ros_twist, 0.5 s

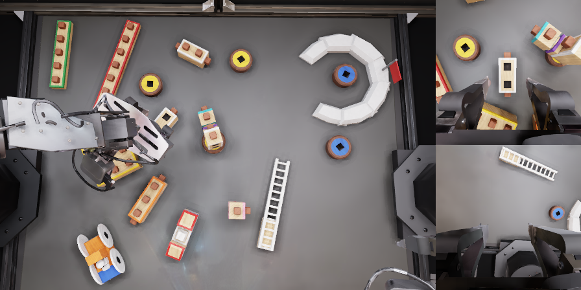R -94 -255 260, 5 20 -98, 99 9 7, 50. L 138 122 74, 21 -18 -96, -63 -78 1, 55. Camera 3 0 712, 14 0 -99, 0 -100 0

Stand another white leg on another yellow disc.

right_twist: {linear: {x: 0.000, y: 0.000, z: 0.000}, angular: {x: 0.00, y: 0.00, z: 0.00}}
right_gripper: {position: 0.050}
left_twist: {linear: {x: 0.000, y: -0.001, z: 0.000}, angular: {x: 0.00, y: 0.00, z: 0.00}}
left_gripper: {position: 0.056}
